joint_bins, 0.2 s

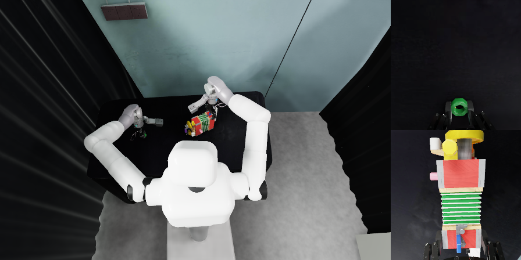R joints 107 11 -130 -54 40 4 70, 536 -89 159, 0 0 -100, 88 48 0, 60. L joints -94 43 124 -68 -27 22 -55, 465 351 14, 0 1 -100, -99 -12 0, 27. Camera -193 4 1278, 48 0 -88, 0 -100 0

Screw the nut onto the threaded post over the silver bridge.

128 128 128 128 128 128 128 69 117 131 122 117 122 144 127 0
